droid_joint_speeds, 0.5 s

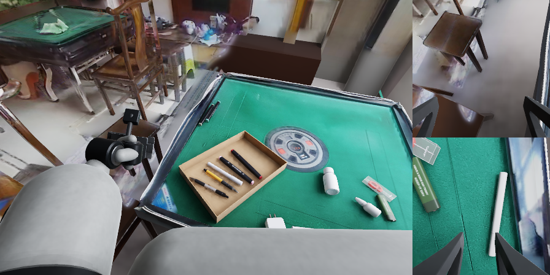R joints 0 123 -47 -118 115 2 3, 256 -523 77, 30 -16 -94, -49 -87 0, 32. L joints 15 41 8 -131 39 55 19, 519 311 104, 74 14 -66, 1 -98 -20, 89. Torso joints 637. Base. Camera 59 57 605, 70 2 -72, 2 -100 -1

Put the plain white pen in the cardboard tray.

[0.01, -0.06, -0.02, 0.11, 0.12, 0.00, 0.00, 0.63, 0.00, 0.00, 0.00, 0.00, 0.00, 0.00, 0.00, 0.01, 0.000, 0.000, 0.000, 0.000]
